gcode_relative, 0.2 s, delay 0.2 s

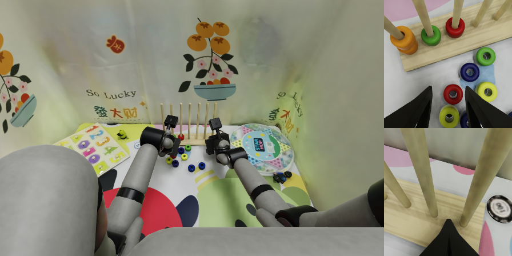R 630 -25 23, 79 30 -54, 35 -94 0, 0. L 555 141 61, 54 -15 -83, -29 -96 -1, 36. Base. Camera 67 60 667, 70 0 -71, 0 -100 1

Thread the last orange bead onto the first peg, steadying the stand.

T1 G91 G1 X0.0 Y0.0 Z-0.8
T2 G91 G1 X-4.5 Y0.8 Z-9.5 A0.2 B1.3 C0.0 S35.2
